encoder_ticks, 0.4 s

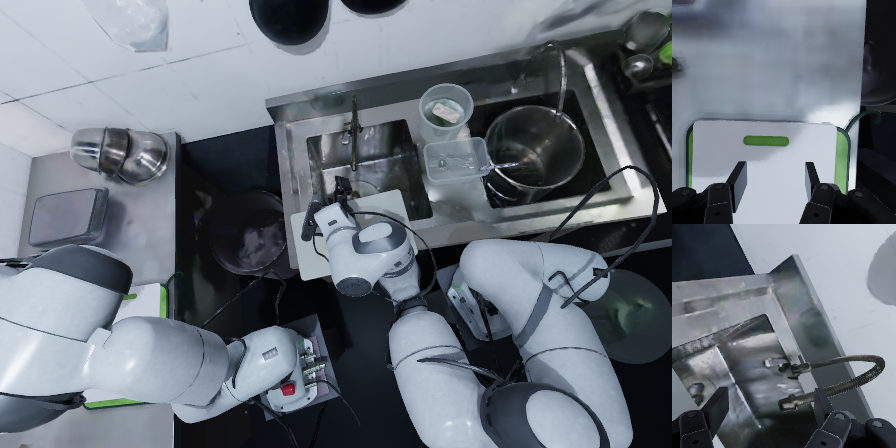R joints -26 -56 91 -163 -19 179 37, 370 -5 176, 84 -9 -54, 41 -54 74, 73. L joints 8 15 49 -123 -24 130 81, 332 753 170, 10 -8 -99, -16 -98 7, 53. Camera 18 3 1024, 29 2 -96, -32 -94 -12
1752,1415,3080,195,1832,4085,2471,73,2142,2223,2609,653,1770,3523,2970,53

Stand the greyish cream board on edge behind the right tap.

1858,1346,3153,203,1804,3997,2563,67,2245,2335,2577,758,1721,3460,3061,47
